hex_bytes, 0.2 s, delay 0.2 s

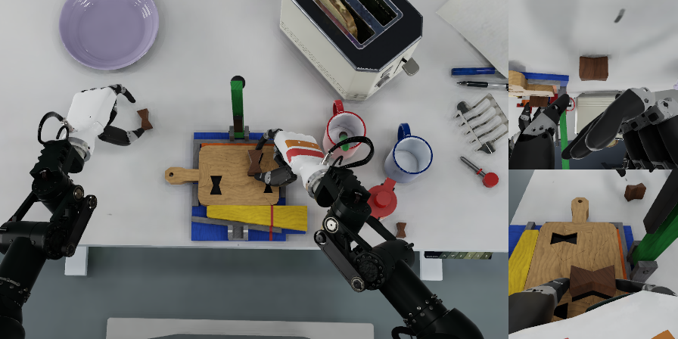R 6 1202 289, -80 60 3, 2 -2 100, 43, tips -51 101 197, -57 163 213, -54 106 159, -75 108 152, -95 111 146. L -222 1205 379, 78 58 22, -27 0 96, 53, tips 33 100 189, 37 184 197, 42 129 142, 58 138 132, 77 145 123. Camera 1260, 0 97 22, 100 0 0

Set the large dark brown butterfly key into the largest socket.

7F8805812800800800FFF8008008008008008008008008008008008008008008008008008008008008007D7800800800800800800800800800800800800800800800
